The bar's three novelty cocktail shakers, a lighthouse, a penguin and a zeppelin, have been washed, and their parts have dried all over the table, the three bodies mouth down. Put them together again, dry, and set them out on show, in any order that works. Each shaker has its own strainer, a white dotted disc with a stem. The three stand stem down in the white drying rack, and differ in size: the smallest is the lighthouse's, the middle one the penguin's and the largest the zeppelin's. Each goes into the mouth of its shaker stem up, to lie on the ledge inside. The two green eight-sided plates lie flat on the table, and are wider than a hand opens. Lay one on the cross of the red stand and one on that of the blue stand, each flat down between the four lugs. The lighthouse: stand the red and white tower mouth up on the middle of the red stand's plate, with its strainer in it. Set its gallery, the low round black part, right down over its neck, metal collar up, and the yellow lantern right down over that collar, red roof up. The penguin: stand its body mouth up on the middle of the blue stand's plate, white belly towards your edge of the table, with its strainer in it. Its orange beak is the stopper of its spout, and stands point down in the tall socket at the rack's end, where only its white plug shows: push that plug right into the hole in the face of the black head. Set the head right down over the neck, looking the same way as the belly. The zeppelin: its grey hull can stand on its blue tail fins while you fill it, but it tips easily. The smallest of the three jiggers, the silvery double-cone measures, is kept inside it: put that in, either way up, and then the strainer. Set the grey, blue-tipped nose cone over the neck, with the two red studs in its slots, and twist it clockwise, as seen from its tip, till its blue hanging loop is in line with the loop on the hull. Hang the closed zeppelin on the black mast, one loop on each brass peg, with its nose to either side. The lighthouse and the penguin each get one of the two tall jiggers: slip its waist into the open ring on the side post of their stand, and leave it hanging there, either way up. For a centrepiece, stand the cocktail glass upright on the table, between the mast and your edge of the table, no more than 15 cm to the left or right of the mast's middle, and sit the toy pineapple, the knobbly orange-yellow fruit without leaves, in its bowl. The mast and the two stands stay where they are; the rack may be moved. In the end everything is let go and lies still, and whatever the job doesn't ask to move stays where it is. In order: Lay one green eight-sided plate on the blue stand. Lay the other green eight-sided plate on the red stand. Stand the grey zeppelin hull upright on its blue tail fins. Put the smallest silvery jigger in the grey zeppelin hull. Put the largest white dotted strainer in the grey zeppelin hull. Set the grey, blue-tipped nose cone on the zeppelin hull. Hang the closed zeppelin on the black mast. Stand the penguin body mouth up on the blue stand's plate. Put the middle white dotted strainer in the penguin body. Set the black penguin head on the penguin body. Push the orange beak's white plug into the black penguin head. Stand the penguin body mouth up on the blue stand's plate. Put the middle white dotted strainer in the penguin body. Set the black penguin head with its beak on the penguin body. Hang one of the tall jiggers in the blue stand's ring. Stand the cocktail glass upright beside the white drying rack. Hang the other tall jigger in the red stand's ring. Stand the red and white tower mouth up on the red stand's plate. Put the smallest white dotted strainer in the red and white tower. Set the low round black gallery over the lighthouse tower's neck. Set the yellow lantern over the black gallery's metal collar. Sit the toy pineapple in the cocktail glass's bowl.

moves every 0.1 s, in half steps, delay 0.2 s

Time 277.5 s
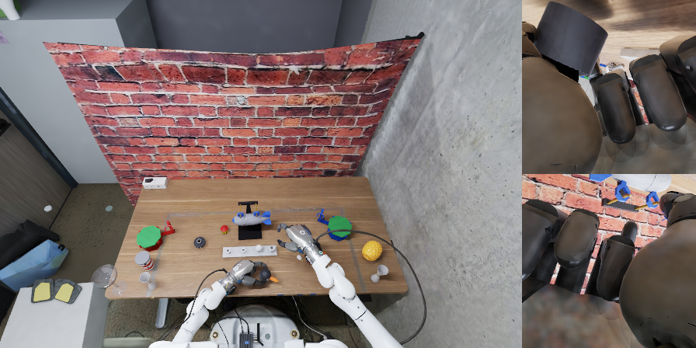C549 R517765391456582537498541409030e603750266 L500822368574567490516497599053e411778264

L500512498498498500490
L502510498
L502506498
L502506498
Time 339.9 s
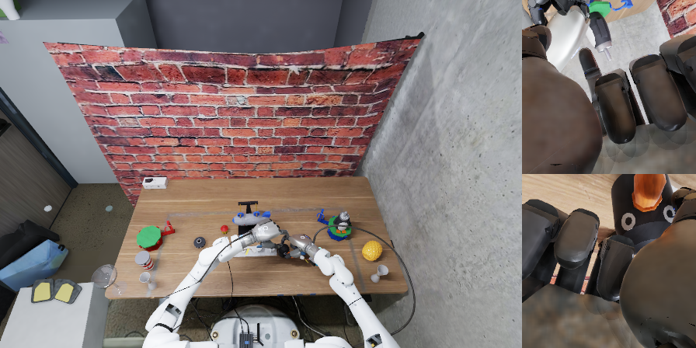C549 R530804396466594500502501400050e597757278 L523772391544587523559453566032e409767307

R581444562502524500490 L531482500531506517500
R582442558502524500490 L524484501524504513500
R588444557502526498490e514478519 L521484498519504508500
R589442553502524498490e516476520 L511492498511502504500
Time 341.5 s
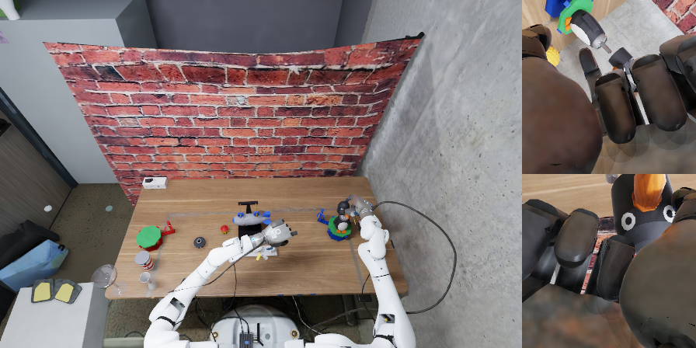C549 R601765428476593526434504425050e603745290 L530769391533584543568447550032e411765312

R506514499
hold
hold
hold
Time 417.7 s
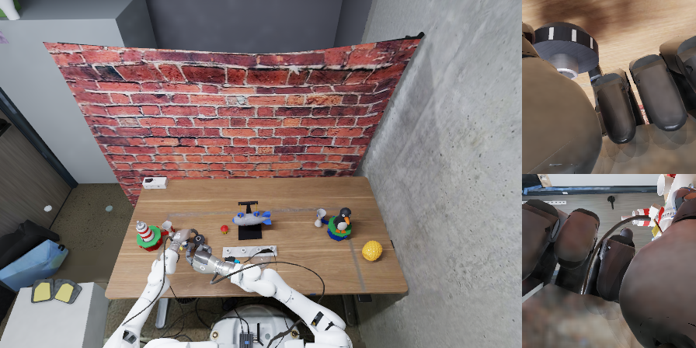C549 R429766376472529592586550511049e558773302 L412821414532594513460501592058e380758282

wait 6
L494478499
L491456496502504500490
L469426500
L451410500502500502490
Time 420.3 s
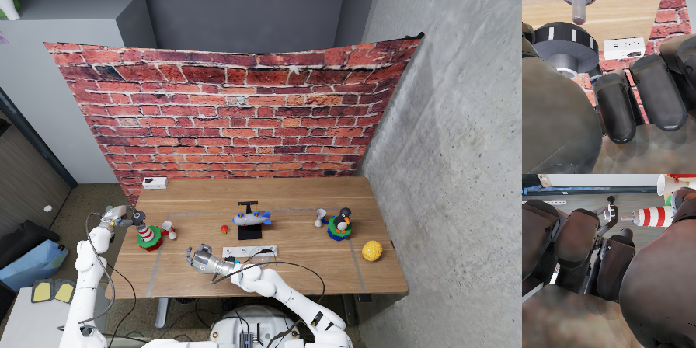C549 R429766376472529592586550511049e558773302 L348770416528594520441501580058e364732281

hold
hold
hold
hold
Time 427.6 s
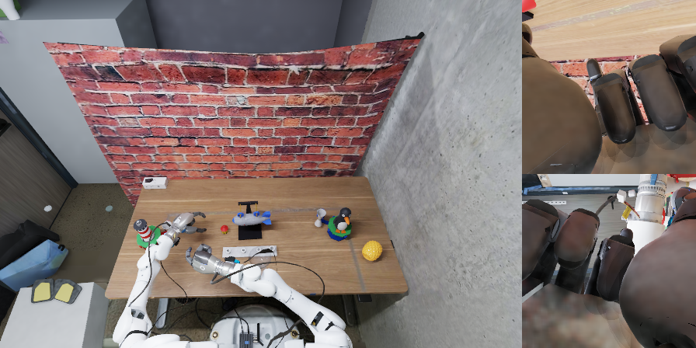C549 R429766376472529592586550511049e558773302 L425809431556581519480492598061e389759300

L564574505490496490500
L551556502491498492500
L526526503
L510508500
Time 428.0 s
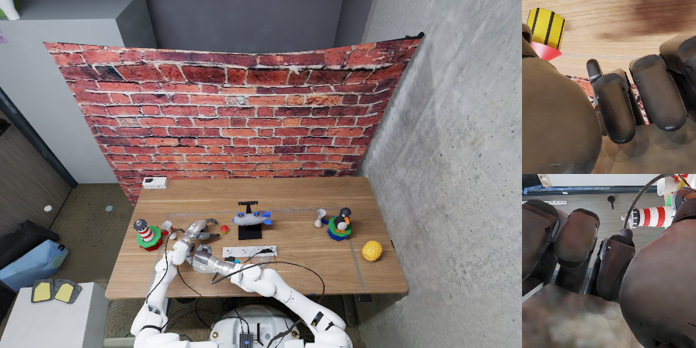C549 R429766376472529592586550511049e558773302 L437825432562577515476500597061e398763305

hold
hold
L519498506
L537498510
L544496507
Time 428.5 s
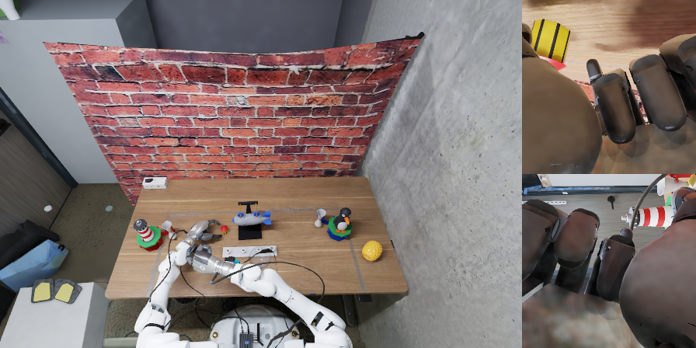C549 R429766376472529592586550511049e558773302 L438826432562577515476501597060e400764306

L536496505
L522500504
L518500502
L510500502502500500460
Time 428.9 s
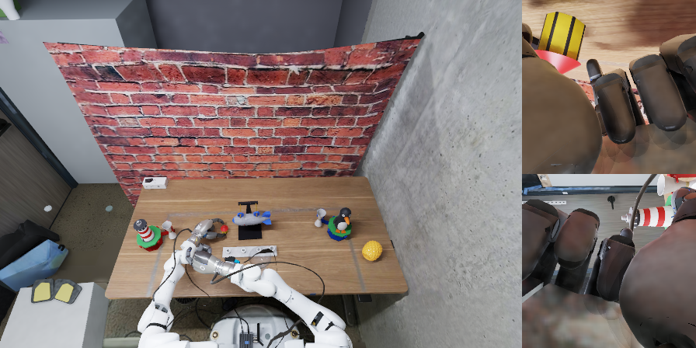C549 R429766376472529592586550511049e558773302 L445826433562577515476501597060e402764307

L506500499502500500460
L507502497500500498470
L506502499498502498472
L504502499498502500472
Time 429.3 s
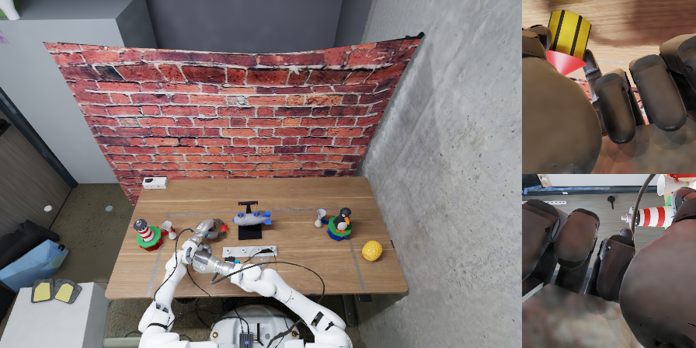C549 R429766376472529592586550511049e558773302 L445826434562577516476500597032e403765307

L502502498500500500472
L504494499
L502488498
L500476500
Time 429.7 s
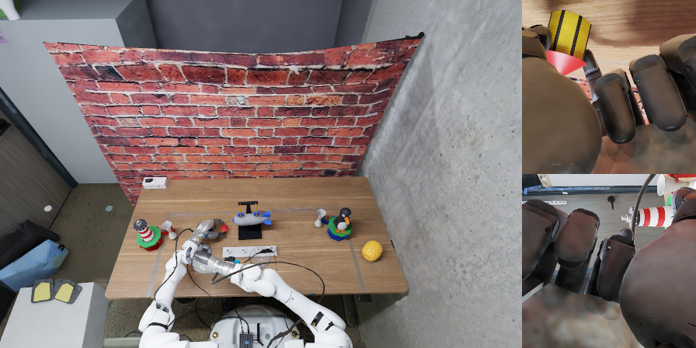C549 R429766376472529592586550511049e558773302 L446826434562577515476500597032e403765307

L496470501
L498468502
L498470500
L498480500
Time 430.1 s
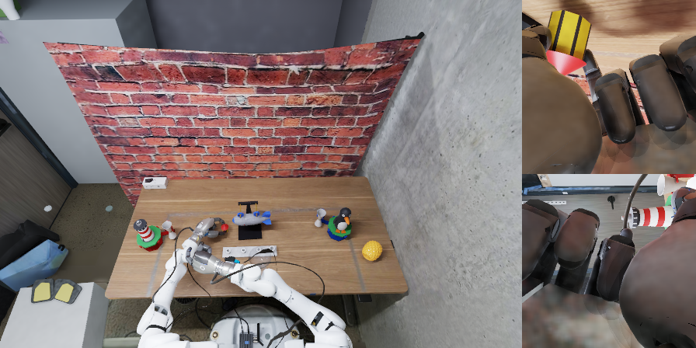C549 R429766376472529592586550511049e558773302 L446821434563576515476500597032e401765305

L496492501
hold
hold
hold
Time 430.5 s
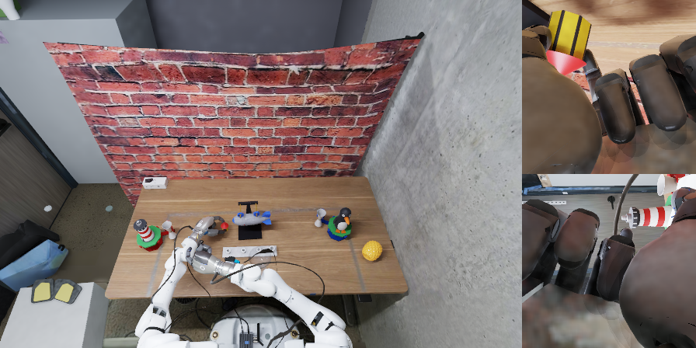C549 R429766376472529592586550511049e558773302 L446818433563576515476500597032e400765304

hold
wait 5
L484484499
L467468499498500498490
L437444499
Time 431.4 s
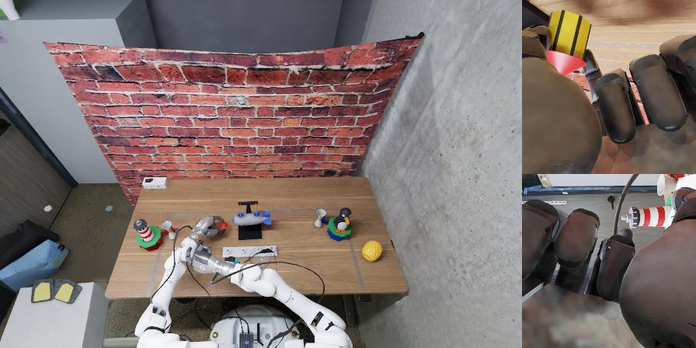C549 R429766376472529592586550511049e558773302 L445818433563576515476501597032e399764303

L419432498499500496490
L409426496
L410426492
L412426490
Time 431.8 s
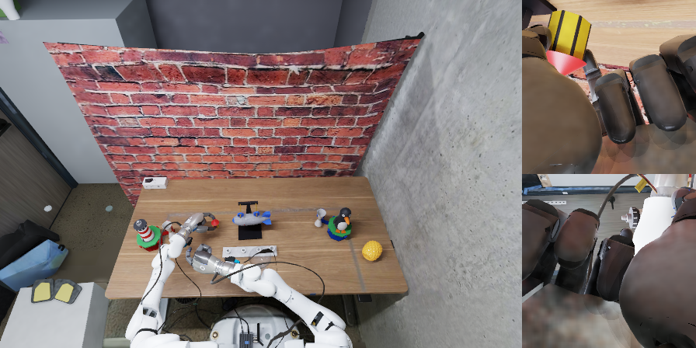C549 R429766376472529592586550511049e558773302 L430805433565575514476503597032e392761301

L410428490
L408432489502498502490
L406436489502496502490
L404440489502494502490
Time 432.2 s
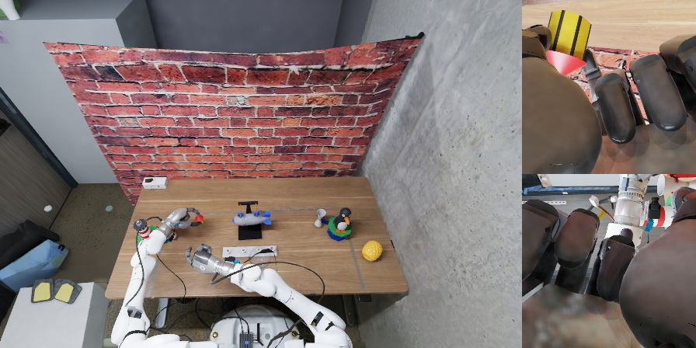C549 R429766376472529592586550511049e558773302 L412791431565575514476502597032e383755298

L400442488501494504490
L398444487501494504490
L398444489503494505490
L396446489505492505490
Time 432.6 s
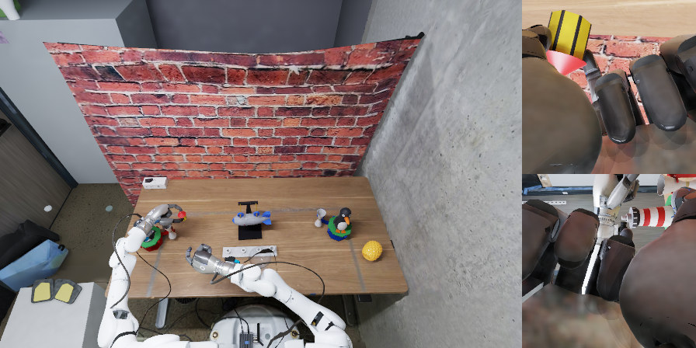C549 R429766376472529592586550511049e558773302 L393779428562576517473501596032e377748297

L397448487505492505490
L393458482503490505490e476460497
L390466480502488502490e480462500
L387486473498484500490
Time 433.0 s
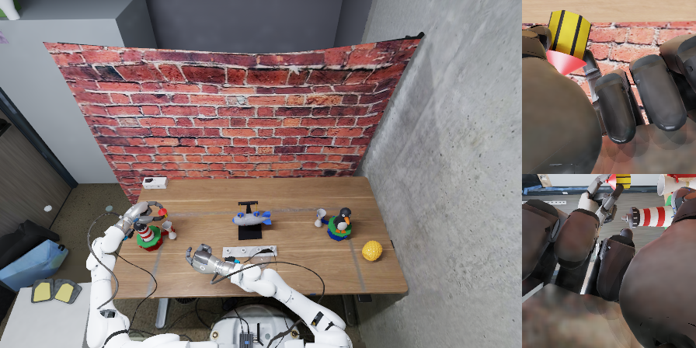C549 R429766376472529592586550511049e558773302 L372768425559578523468497595032e372741296

L390500469497484495490
L414512470497486495490
L435518477497488495490
L470514488498494498490
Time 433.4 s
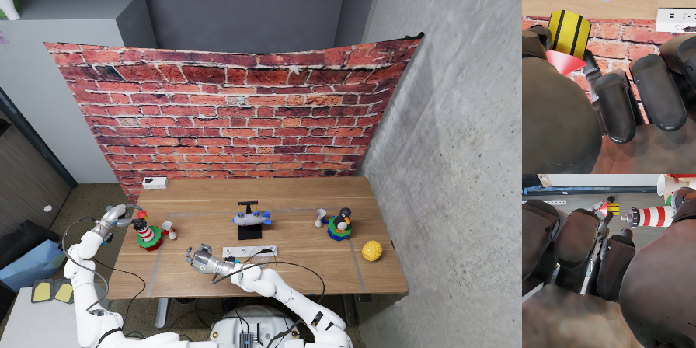C549 R429766376472529592586550511049e558773302 L353767420558577527460498592032e370736297

L491506496
hold
hold
hold
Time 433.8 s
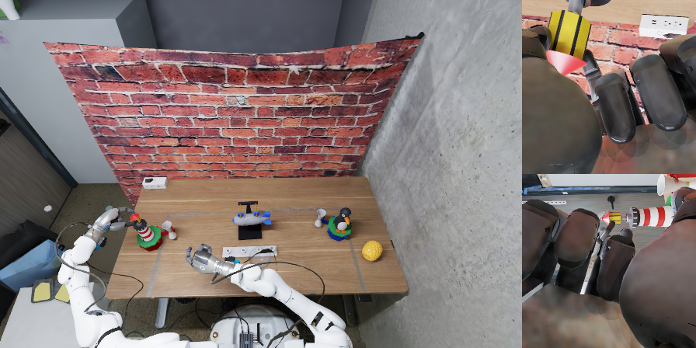C549 R429766376472529592586550511049e558773302 L347769418558577528456500590032e369736297

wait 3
L500506500
L500514502
L500520500
L502520500498500498490
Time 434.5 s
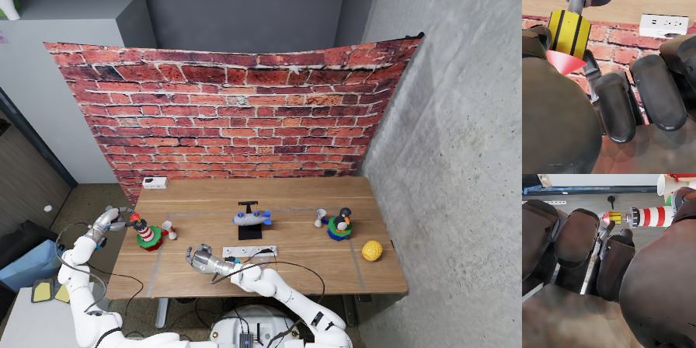C549 R429766376472529592586550511049e558773302 L347769418557577529456499590032e370736297

L503514496514500503490
L506508491529500508490
L505516485533500509490
L504518482533500509490
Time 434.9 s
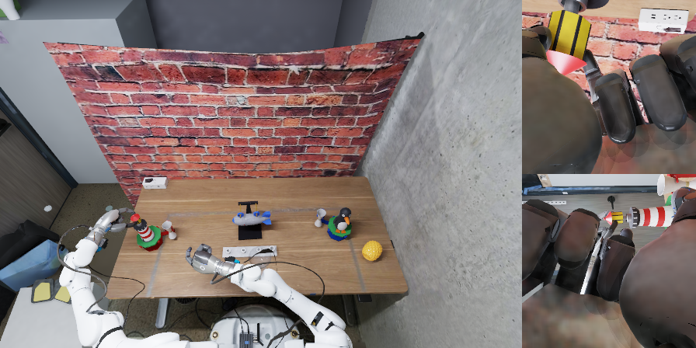C549 R429766376472529592586550511049e558773302 L347770418555575537456488589032e371737298

L502518490520500504490
L503518496
L501508504498500500490
L501506506
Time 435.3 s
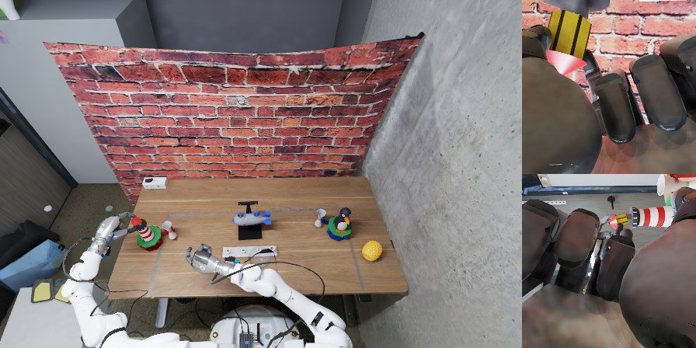C549 R429766376472529592586550511049e558773302 L348773415552571548457473586032e372740298

L500506508496500499490
L500504510495500497490
L500506508485500495490
L500506508477500491490
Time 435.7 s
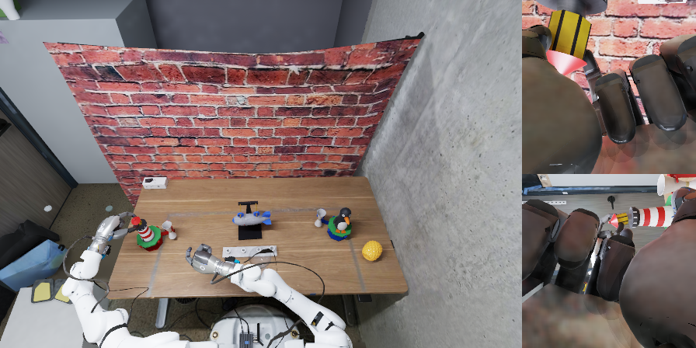C549 R429766376472529592586550511049e558773302 L347774416552572546457476587032e372739300

L503502505475502493490
L501500506475500493490
L501498506485500495490
L502500502492502498490
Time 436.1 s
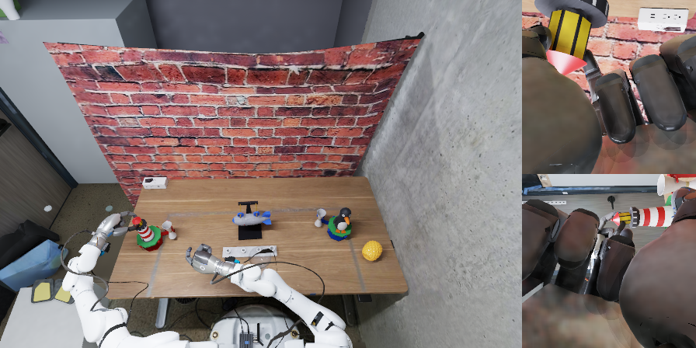C549 R429766376472529592586550511049e558773302 L347775418557576533456494589032e372738301

L500504500492500498490
L502506498493500496490
L502504498
L500502500
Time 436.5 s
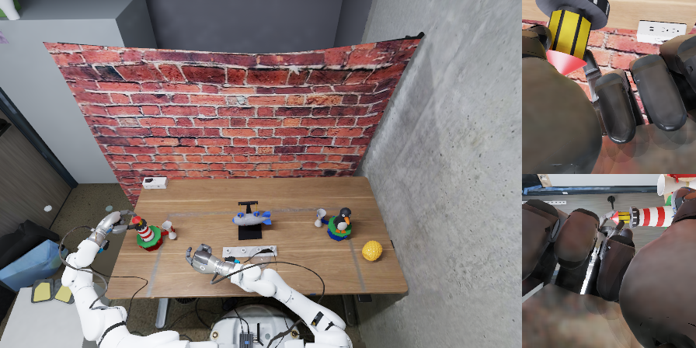C549 R429766376472529592586550511049e558773302 L347776418558576528456500590032e372736301

hold
L504504499
L504504499
L502504500
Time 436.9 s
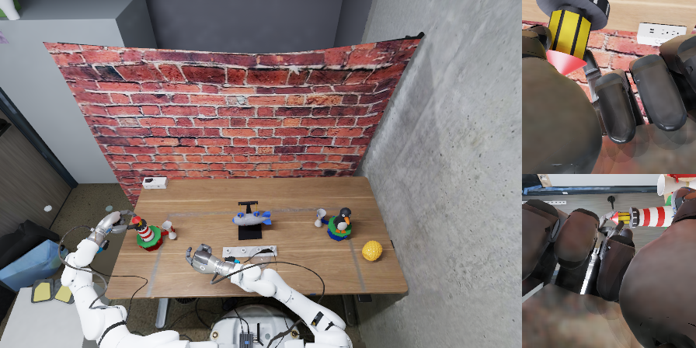C549 R429766376472529592586550511049e558773302 L347775418558576528456500590032e372736302

hold
hold
hold
hold
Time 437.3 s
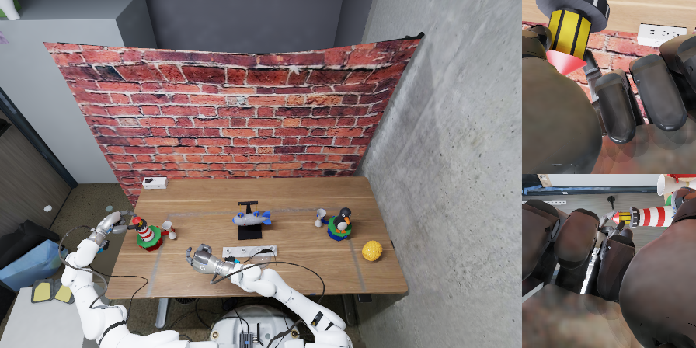C549 R429766376472529592586550511049e559772302 L347776418558576528456501590032e372736302

R516488513500502498500
R534478525501506496500 L500504500500502502490
R563464550503512495507 L500506500500504502490
R581460562501514494507 L498504502
R596474569500516492507 L497498504500502498540
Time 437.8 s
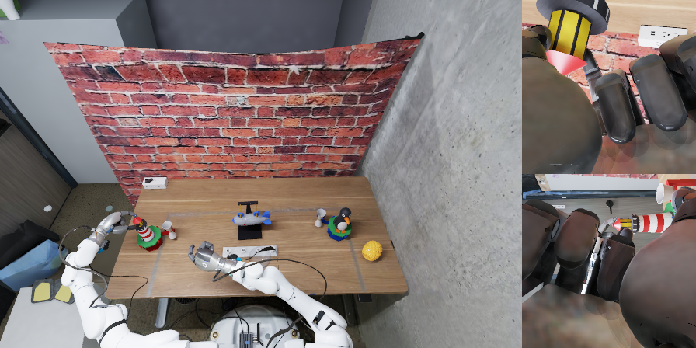C549 R435763380476530592588548508052e561771304 L347777417558577527458500591032e372735304

R601488566498518491505 L498498502500500500540e507482526
R604508558494518491506 L498498502500500500532
R606518552491516492500 L498498502502500498507
R609528547491516492506e557476491 L494490499
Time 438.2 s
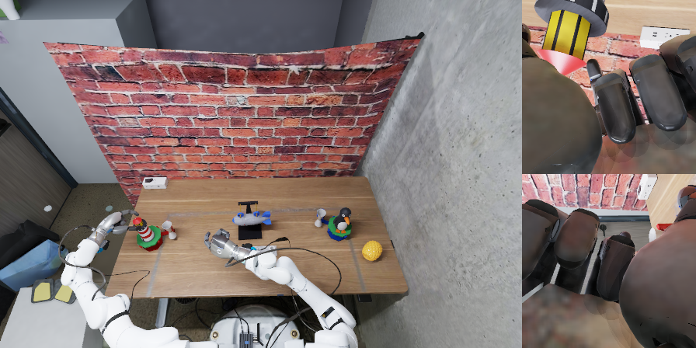C549 R454760393488533594590543496060e569767305 L347777418558577527458501591067e373732310

R609532545489516492500e558474487 L490480498
R610534539489516492505 L487460495
R611536535489516492500 L482446490e481504461
R615540528489516492506 L485438493e477514444
